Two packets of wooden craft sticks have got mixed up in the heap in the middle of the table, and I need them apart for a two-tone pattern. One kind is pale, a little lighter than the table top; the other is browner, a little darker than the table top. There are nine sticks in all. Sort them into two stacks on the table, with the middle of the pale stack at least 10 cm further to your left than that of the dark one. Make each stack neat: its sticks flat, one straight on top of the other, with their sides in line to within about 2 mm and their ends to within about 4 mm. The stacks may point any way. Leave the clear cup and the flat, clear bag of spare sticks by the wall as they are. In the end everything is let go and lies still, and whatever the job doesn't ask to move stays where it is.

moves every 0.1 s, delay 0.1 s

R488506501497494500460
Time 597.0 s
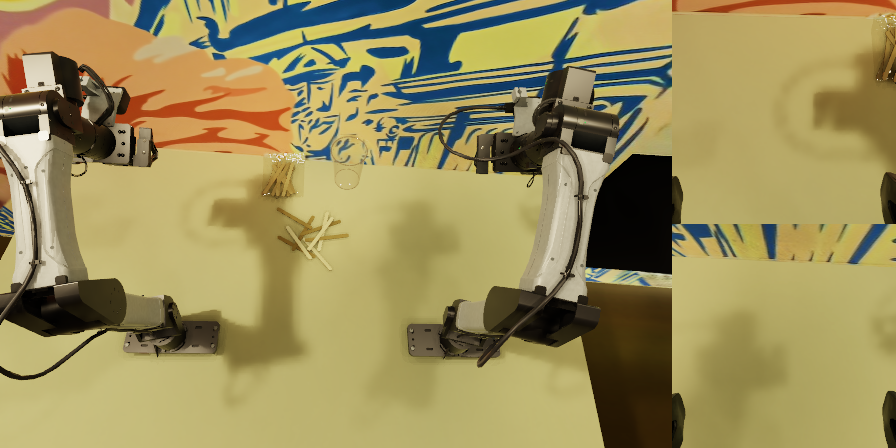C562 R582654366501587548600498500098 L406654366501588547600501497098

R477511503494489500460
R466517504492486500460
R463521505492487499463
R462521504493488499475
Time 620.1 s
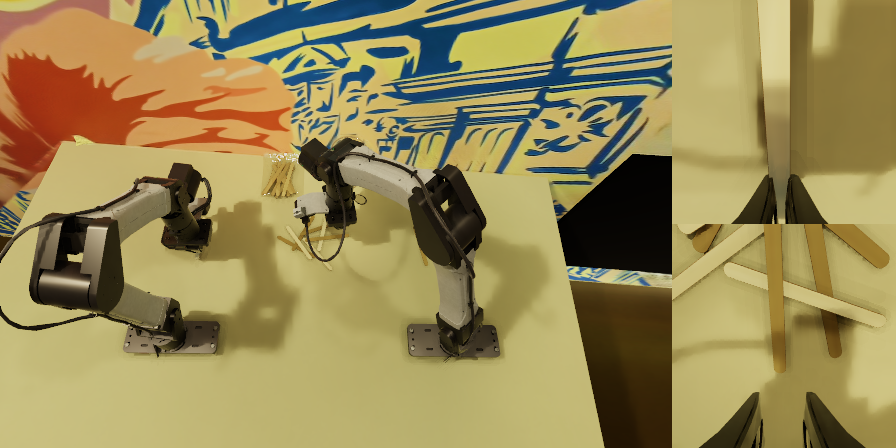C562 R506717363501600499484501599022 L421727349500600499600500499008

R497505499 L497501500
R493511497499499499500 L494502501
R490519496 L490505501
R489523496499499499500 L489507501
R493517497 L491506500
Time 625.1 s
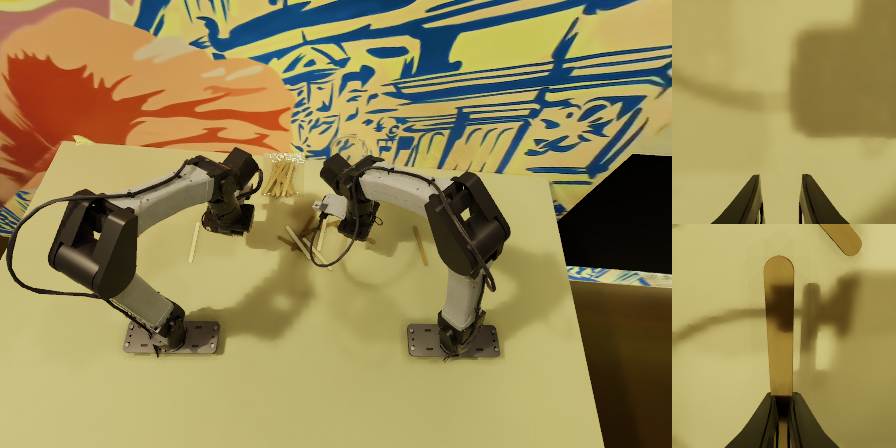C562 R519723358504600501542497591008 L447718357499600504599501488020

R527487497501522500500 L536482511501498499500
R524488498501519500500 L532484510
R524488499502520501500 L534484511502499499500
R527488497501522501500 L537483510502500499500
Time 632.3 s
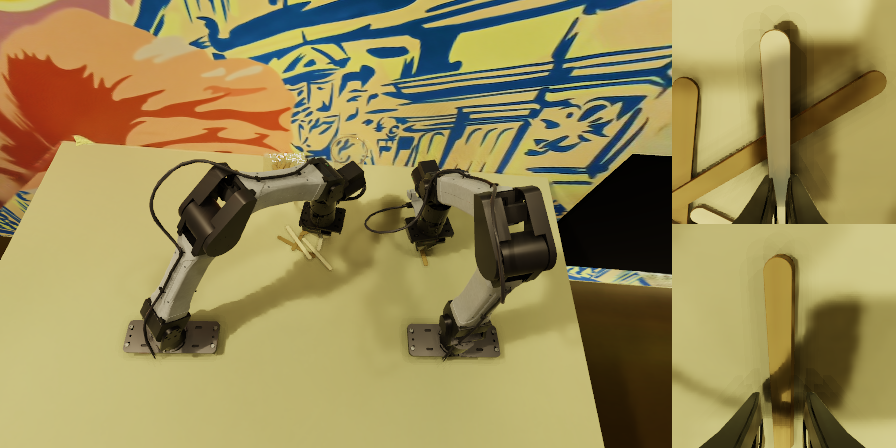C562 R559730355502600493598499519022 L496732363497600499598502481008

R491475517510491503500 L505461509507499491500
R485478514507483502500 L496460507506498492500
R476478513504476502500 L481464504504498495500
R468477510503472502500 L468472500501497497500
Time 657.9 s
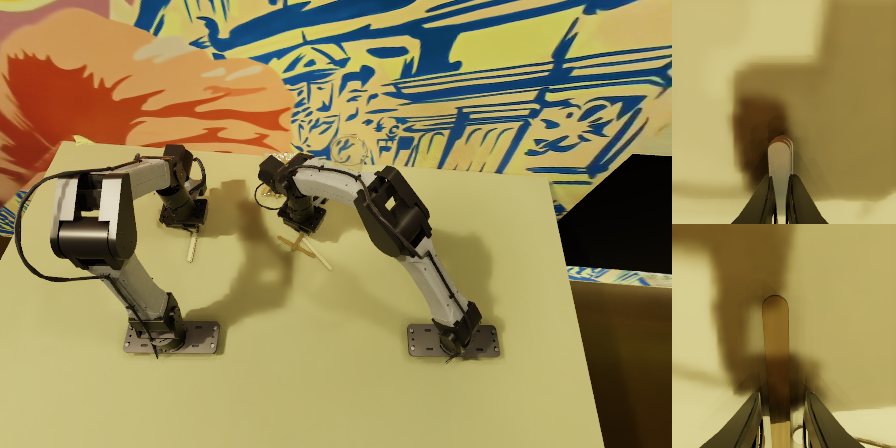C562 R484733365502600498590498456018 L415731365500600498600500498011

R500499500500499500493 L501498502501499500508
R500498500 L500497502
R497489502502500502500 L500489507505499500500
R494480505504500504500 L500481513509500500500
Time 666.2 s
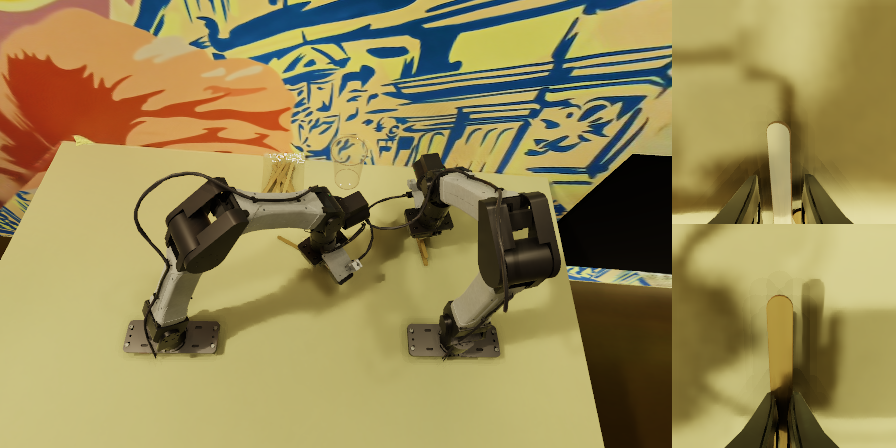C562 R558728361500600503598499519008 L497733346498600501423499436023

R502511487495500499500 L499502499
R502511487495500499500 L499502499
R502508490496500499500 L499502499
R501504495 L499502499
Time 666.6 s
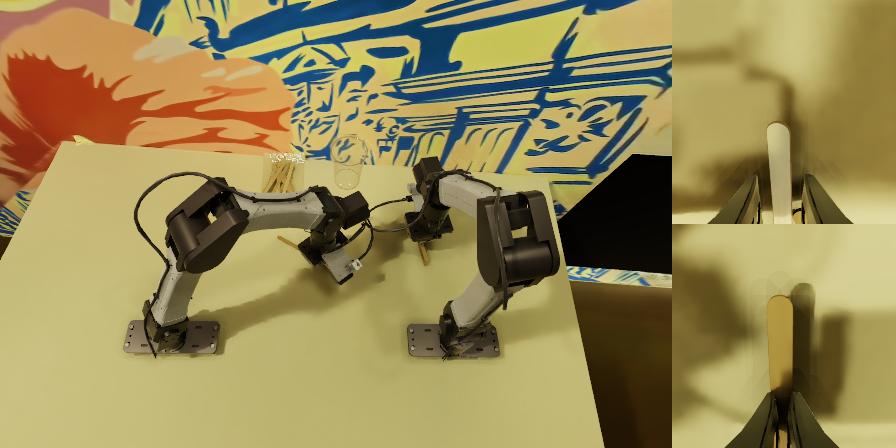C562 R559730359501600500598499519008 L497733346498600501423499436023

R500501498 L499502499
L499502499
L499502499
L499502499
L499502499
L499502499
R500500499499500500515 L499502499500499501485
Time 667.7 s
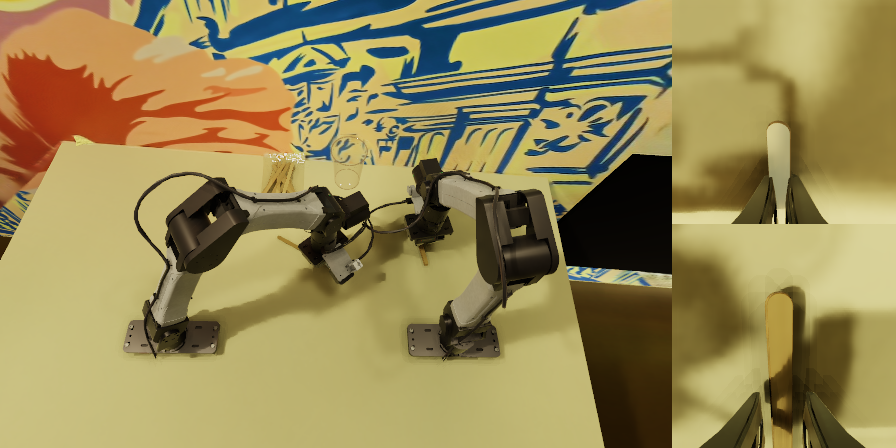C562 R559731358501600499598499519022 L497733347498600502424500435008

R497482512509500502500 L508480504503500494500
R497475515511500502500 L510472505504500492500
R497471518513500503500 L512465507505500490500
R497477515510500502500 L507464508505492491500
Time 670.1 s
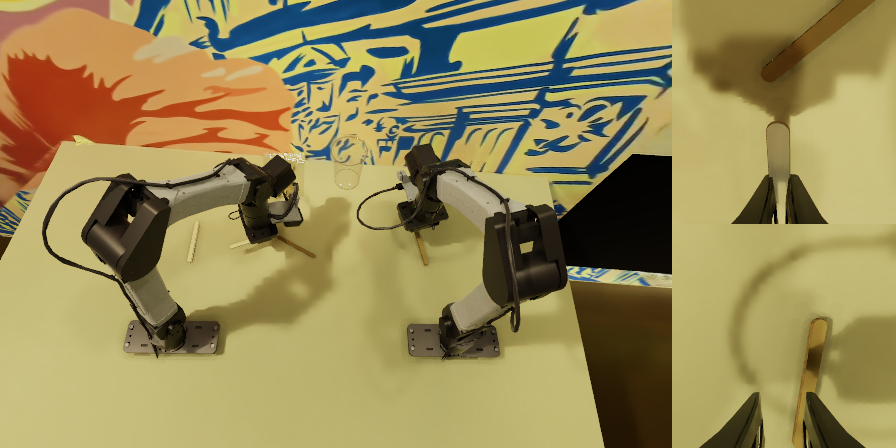C562 R550718363497599511594499533022 L459722356495600502539504408008

R470499495496488499500 L486487506503485497500
R469501495496489499500 L486487507503485498500
R465501494496487498500 L484488507502485498500
R457500493496485498500 L481488508503483497500
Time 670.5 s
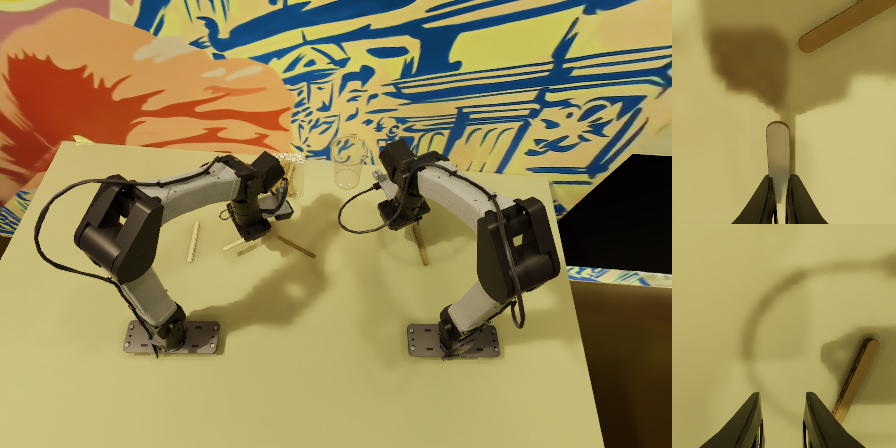C562 R539715362497600508588499548022 L454721357494600501552504415008

R468502494496489498500 L485488507503486497500
R468503495496489498500 L486487506503486497500
R465503494496488497500 L486488506503485497500
R457502493496485497500 L483488506503483497500
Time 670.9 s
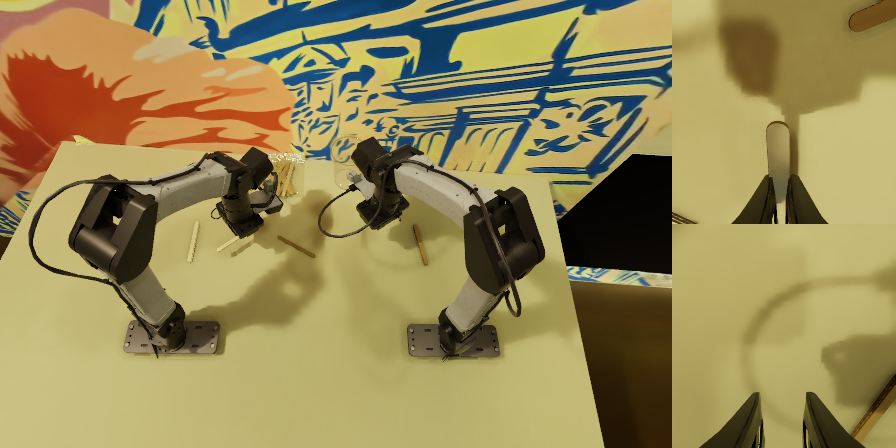C562 R525712361497600505579499561022 L448721358494600500566504425008

R468503494497488498500 L487488505503486497500
R469504495497488498500 L487488505503486497500
R466503494496487497500 L485488506503485497500
R457503493496484496500 L482488506502483497500
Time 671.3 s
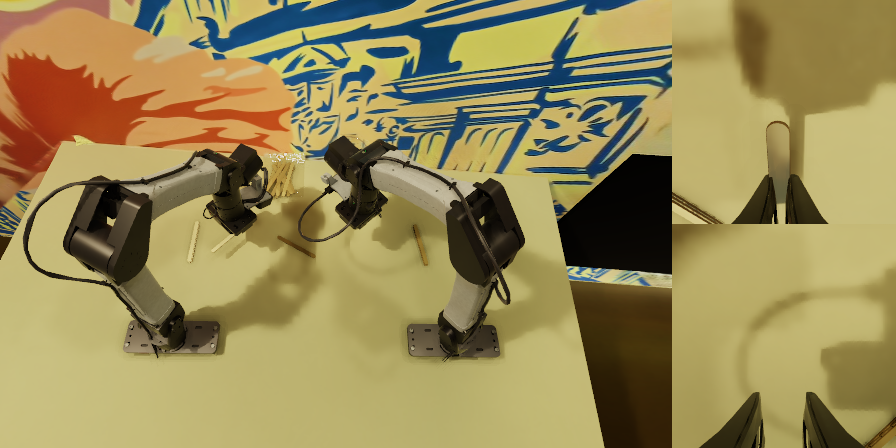C562 R516710360498600504571499570022 L444721359494600499574504433008

R466505494497487497500 L487488505503486497500
R467506494497488497500 L487489505503486497500
R466505493496487496500 L486489505503485496500
R458505493497484496500 L483489506503483496500
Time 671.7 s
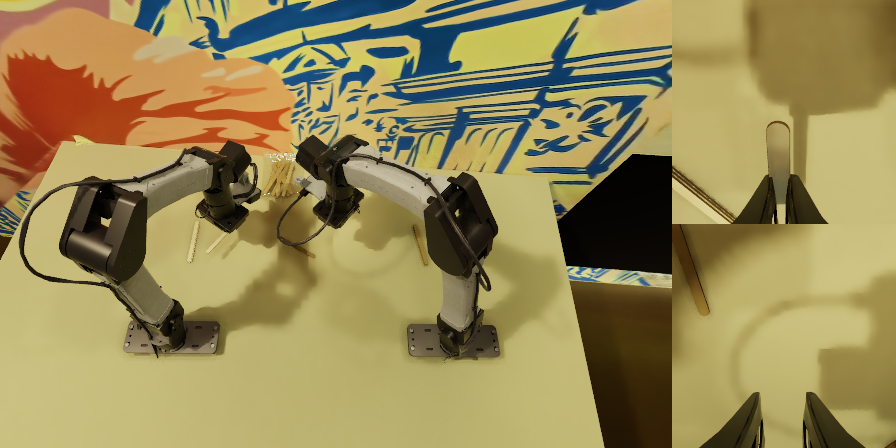C562 R503708359499600502560499580022 L439721360494600498583504445008

R467507493497487497500 L487489505503487497500
R468514493498492498500 L487490505503486497500
R466519492498496497500 L485491505503484497500
R462523491497498497500 L482492505503482497500
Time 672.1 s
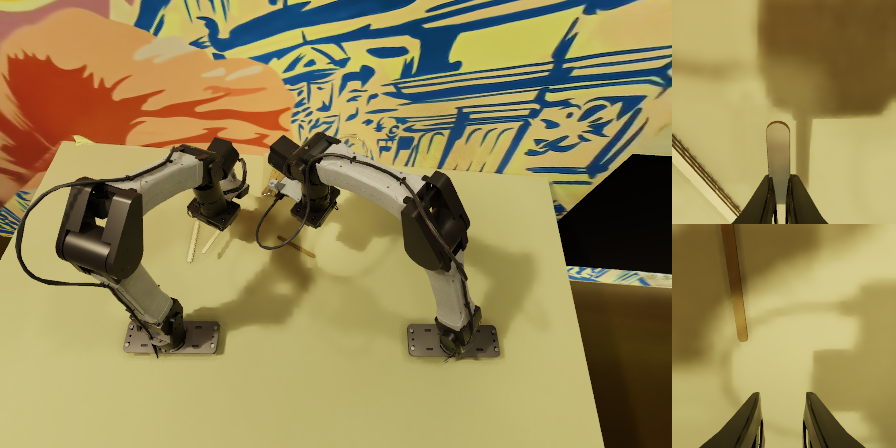C562 R491707358499600502550499587022 L434721361495600497590503457008

R474522491497500497500 L488491504503487497500
R487527492498502497500 L486494504503485497500
R494529493498503498500 L484496505503483497500
R496531492498503497500 L484497505504483497500
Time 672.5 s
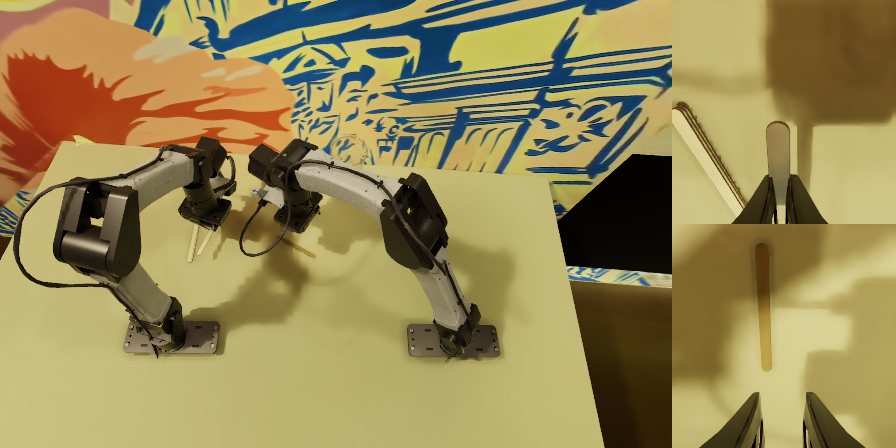C562 R483711357498600502547499588022 L427722361496600495596503474008

R501529490496502495500 L487498506504483497500
R502525491496502495500 L489499505504485497500
R502522493497502496500 L490499505503486497500
R502521493497502496500 L491499504503487498500
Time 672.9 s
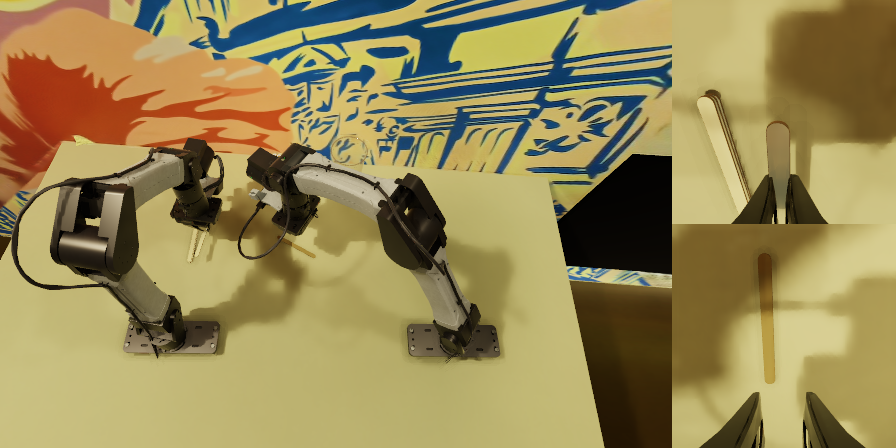C562 R482713356499600502548499588022 L423724362497600495599502488008

R502521492497501496500 L493499504503489498500
R502520492497501496500 L494500504503492498500
R502517493497501496500 L493500504502495498500
R501510496498501498500 L493501503502497498500
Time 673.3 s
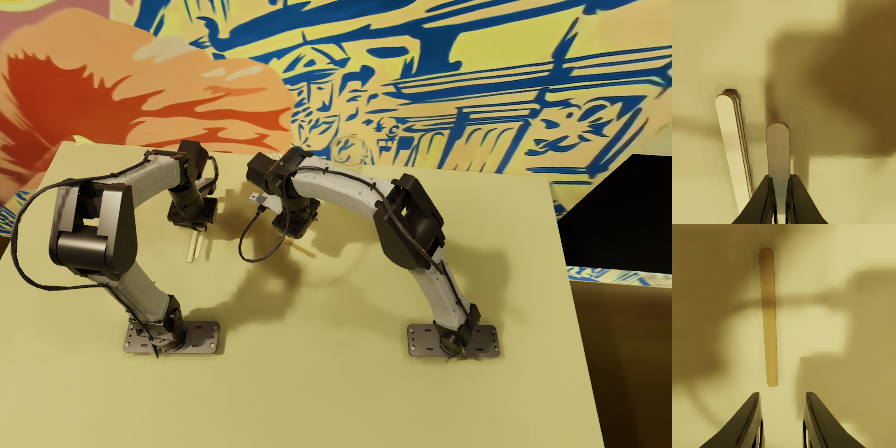C562 R483716355501600500548499588022 L422725362498600496600502496008

R500504499 L495500503502498498500
L497499502
L498497503
L499497504
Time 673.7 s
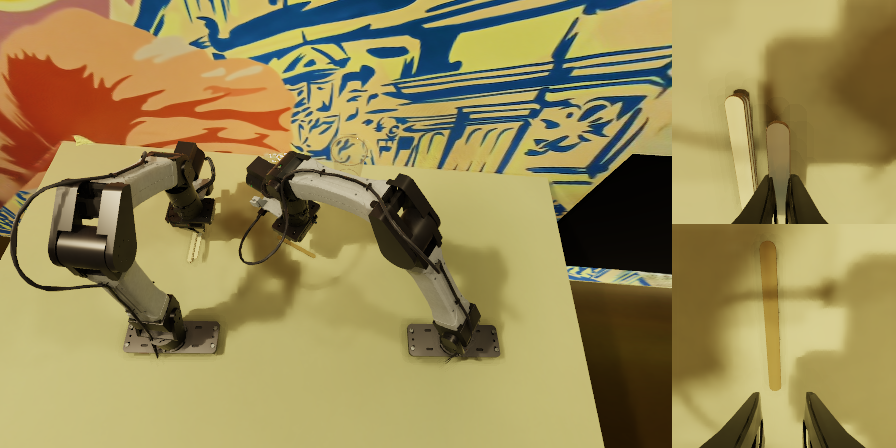C562 R483718354503600499549500587022 L420726362498600496600502498008

L499497503
L500497503
L500497503
L500497502
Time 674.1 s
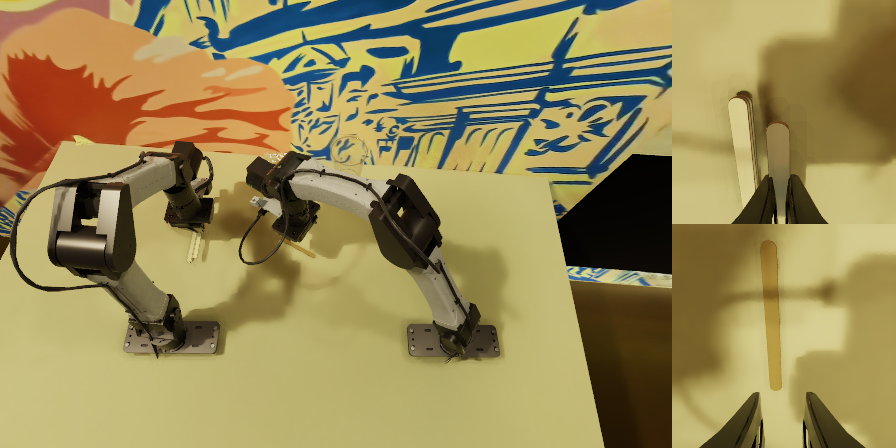C562 R483718354503600499549500587022 L420726362500600497600500499008

L500497503
L500497502
L500497502
L500497502
L500497502
L500497502
L500497502
L500498502
L500499502
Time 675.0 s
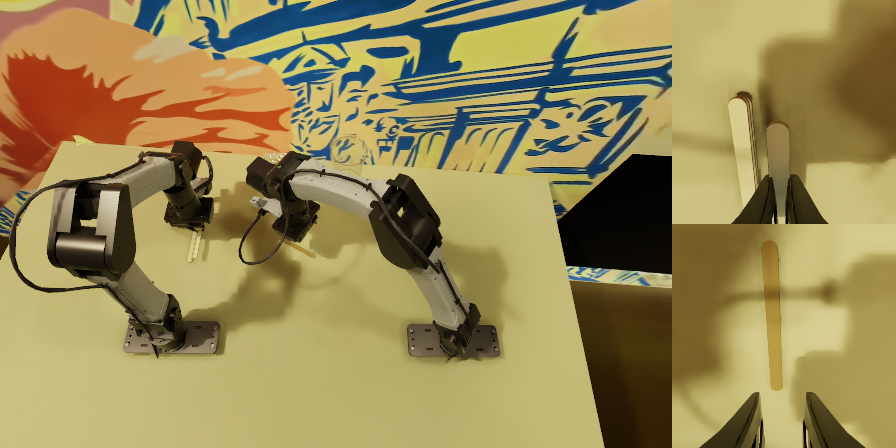C562 R483718354502600499549500587022 L420726362500600497600500498008

hold
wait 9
R497505500 L497501500
R495511500 L495503500
R493521500500499499500 L491506500
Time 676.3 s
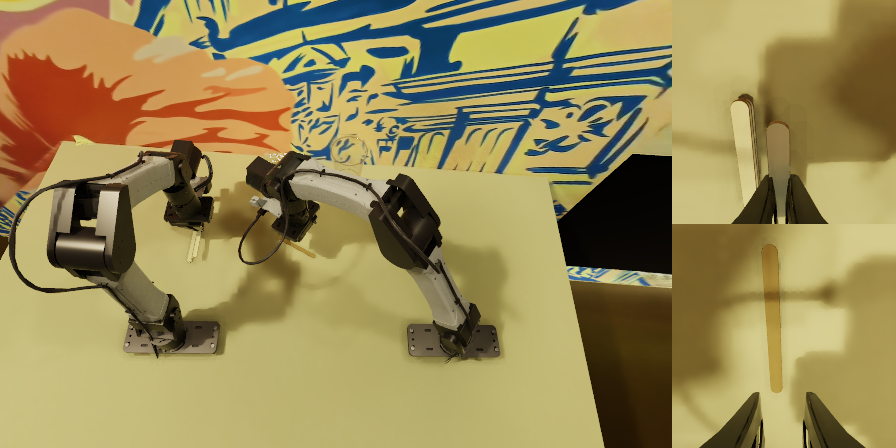C562 R482718355501600500549500587022 L420725363500600498600500499008

R493528498 L490509498
R496525496499498497500 L492509496
R497521496 L494511492497502501500
R497517498 L495513491496502501500
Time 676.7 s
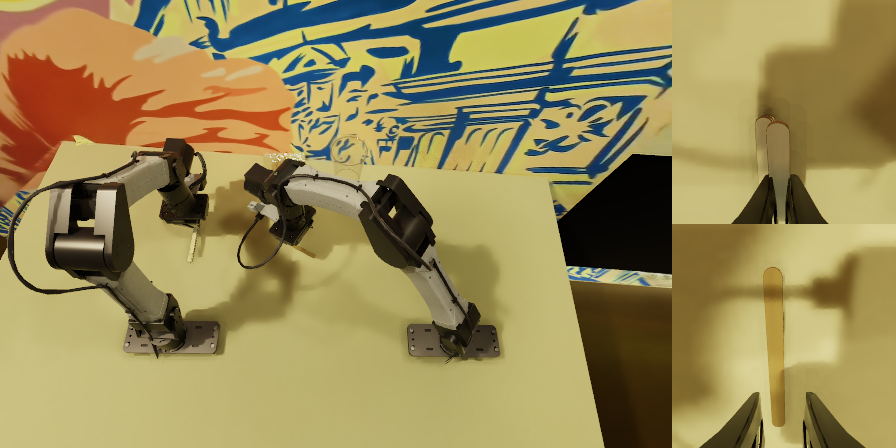C562 R480725355502600499548500587022 L417725365500600502600500500008

R497516498 L494515489495501501500
R500514497 L495515487494501501500
R500512497 L497516486494501500500
R500512497 L498517485493501500500
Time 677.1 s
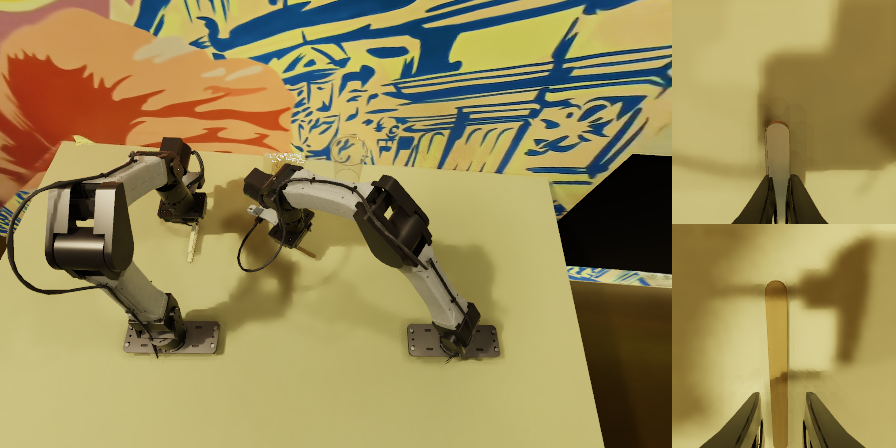C562 R480729355502600499548500588022 L416725366500600504600500499008

R500513498 L497518484493501500500
R501512497 L498518484493501501500
R501512497 L499518484493501501500
R501511497 L499517485493501500500
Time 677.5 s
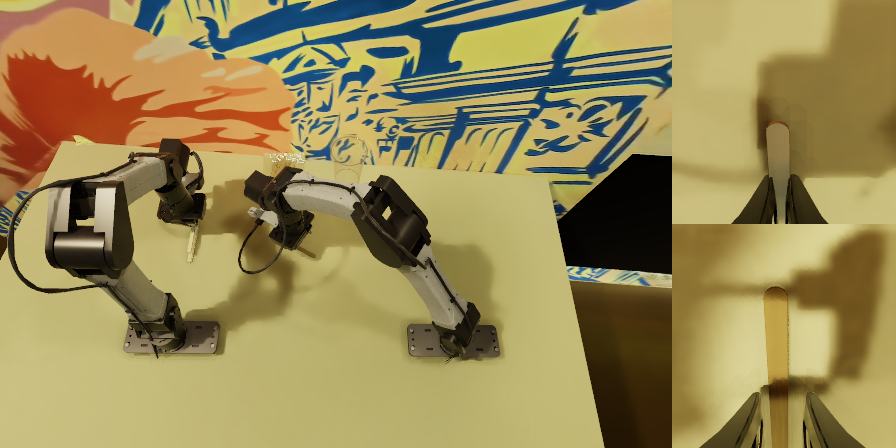C562 R479731355501600499548500588022 L415727366500600504600500499008

R501510497 L500516485493501500500
R501507497 L500515484494501500500
R500506497 L500515485494501501500
R500505498 L500514484494501501500
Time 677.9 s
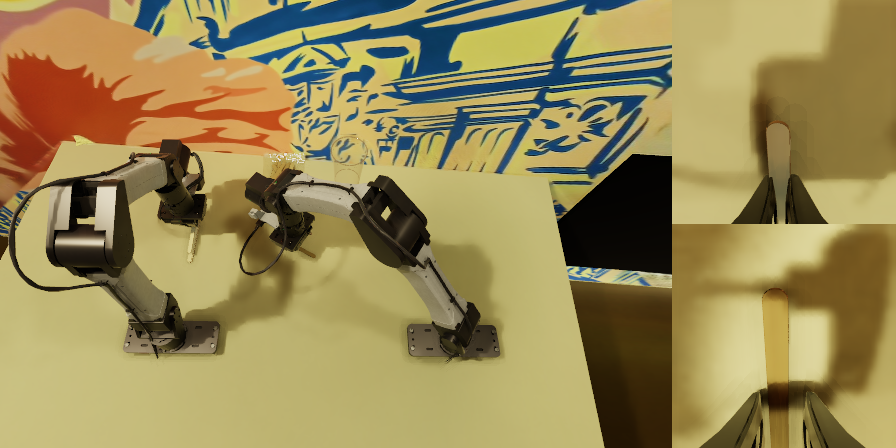C562 R480732355502600499548500588022 L415727366500600503600500499008

R500505498 L500513485494501500500
R500505498 L500511488495501500500
R500504498 L500506493497500500500
R500502499 L500503497
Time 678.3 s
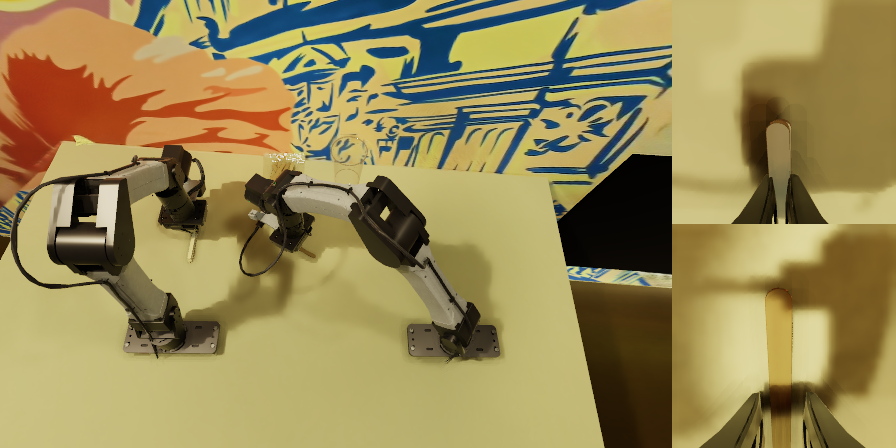C562 R480733355502600499548500588022 L415730363500600499600500498008

R500502499
R500502499
R500502499
R500502499
R499502499
R499502499
R499502499
R499502499
R499502499
R499502499499500500485 L500500500500500500513
R499502499499500500485 L500500500500500500513
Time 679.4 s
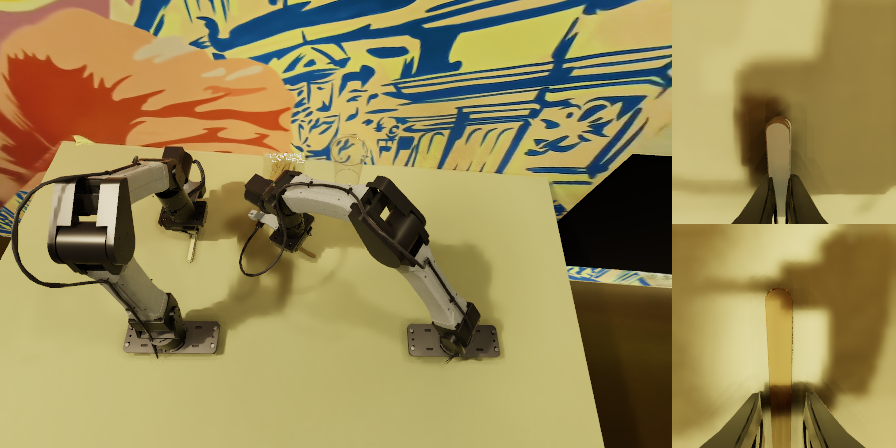C562 R479733354502600499547500588014 L415731363500600498600500498013

R499500501500500500493 L500500500500500500508
R500499502
R497490504502501503500 L500501497
R493481506503501505500 L500501495
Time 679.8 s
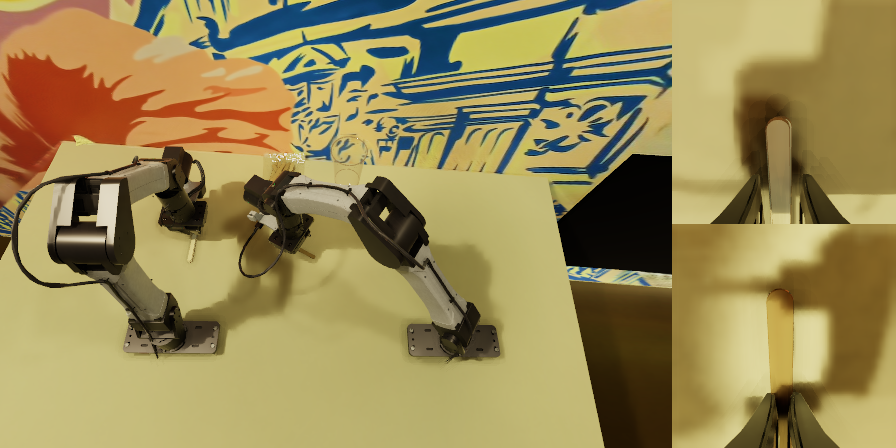C562 R479733354502600499547500588008 L415731363500600498600500498021

R491473508504501507500 L500503493
R488465510506501509500 L500504494
R501462510506508508500 L500503497
R514458510505515507500 L500502499
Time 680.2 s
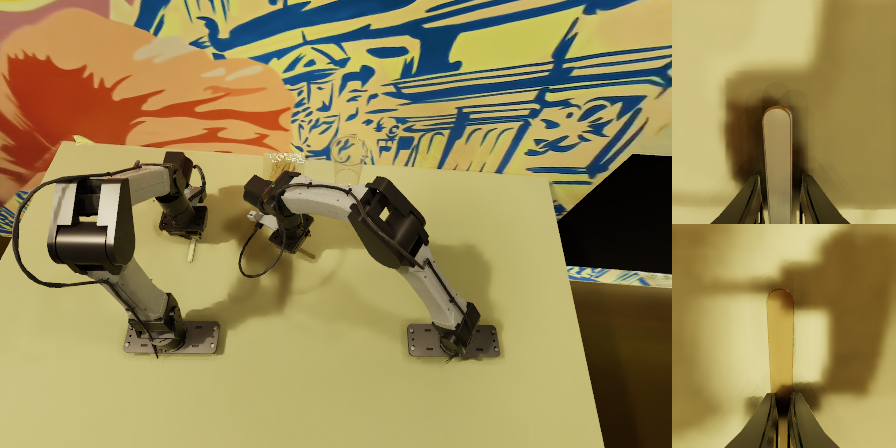C562 R479732354501600499548500588008 L415733360500600497600500498021

R529458508504519506500
R538464508504520505500
R543469511503520504500
R530474510503515503500
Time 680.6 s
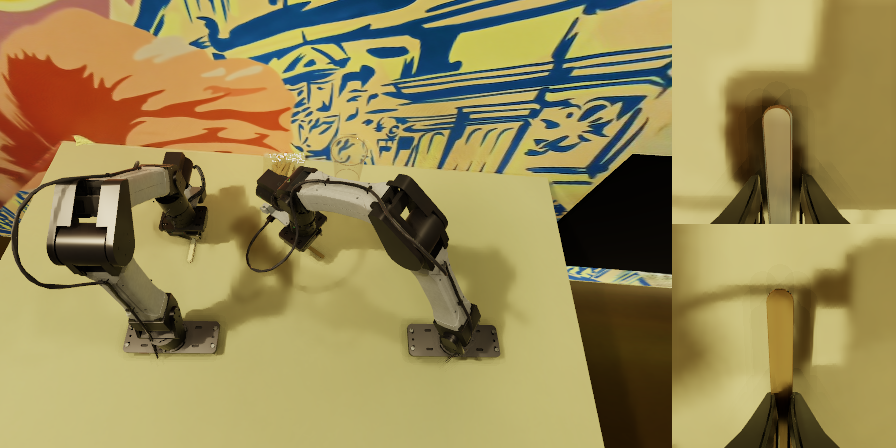C562 R488726353500600500559500581008 L415733360500600498600500498021

R530477509503514503500
R535480507503515503500
R544479507503517503500
R531478510504514504500
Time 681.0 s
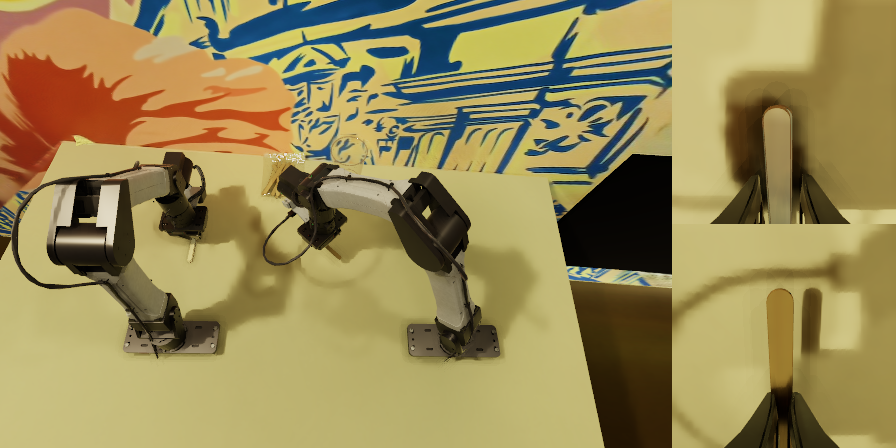C562 R499725353502600499569499572008 L415733360500600498600500498021

R531479509504514504500
R535482507504515503500
R544483506503517502500
R531482507504513503500
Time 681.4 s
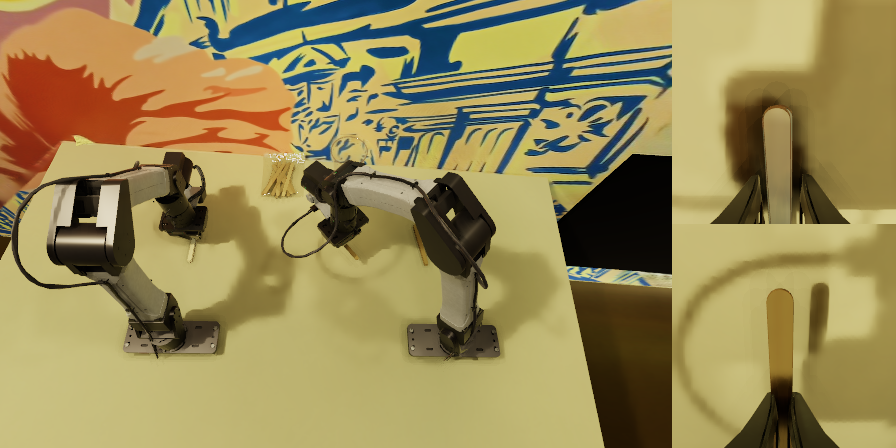C562 R511723354503600498578499562008 L415733360500600498600500498021

R530483507504513503500
R535485506504514502500
R544485506503516502500
R532485507504513502500
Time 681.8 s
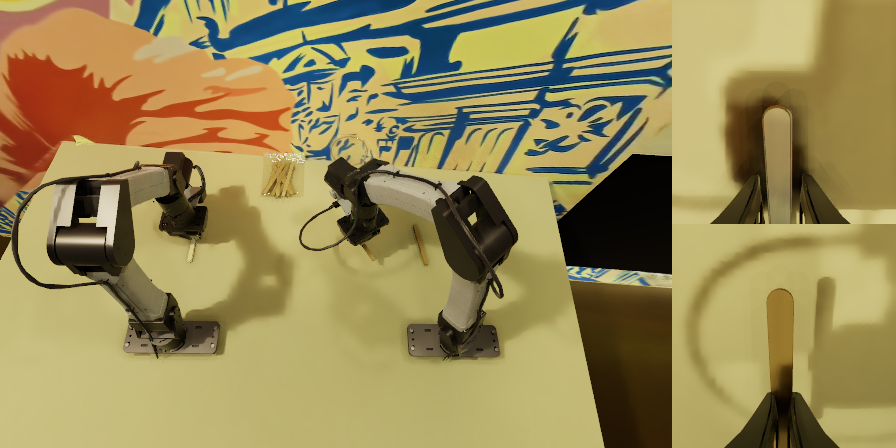C562 R522722354503600497586499551008 L415733360500600498600500498021

R532485506504513502500
R537487504503514502500
R546487504503516501500
R533487503503512502500
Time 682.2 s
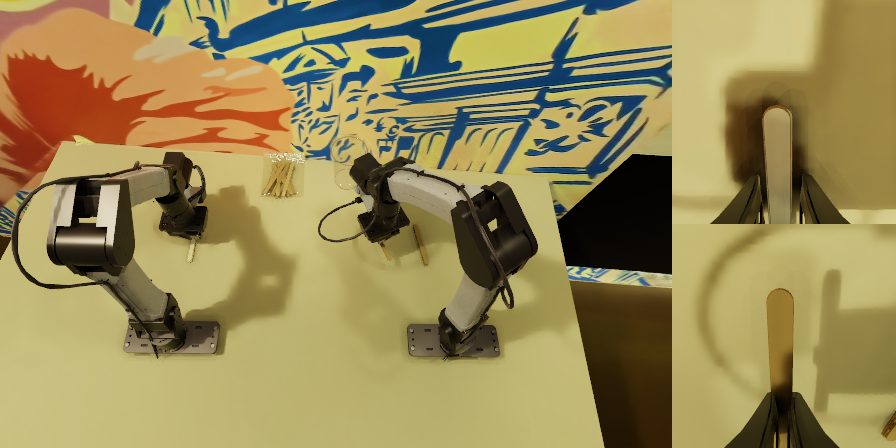C562 R533721355503600497592499539008 L415733360500600498600500498021

R530493503503510501500
R529497502502510501500
R531499502502511501500
R526497505503509501500
